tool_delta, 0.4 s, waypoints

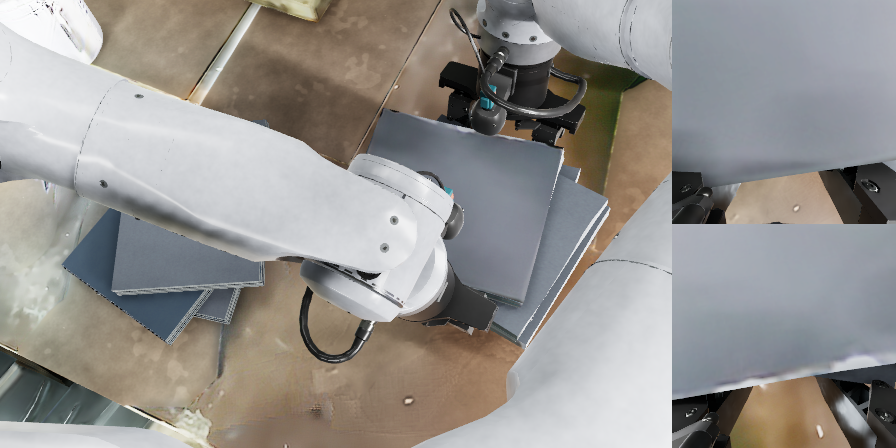R 56 715 409, -13 97 -22, -87 0 50, 57. L -24 718 247, 10 98 16, 87 -1 -50, 58. Camera 737, -15 89 43, 99 16 0

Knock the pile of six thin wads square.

R512499505501499498525 L518494498501500498525
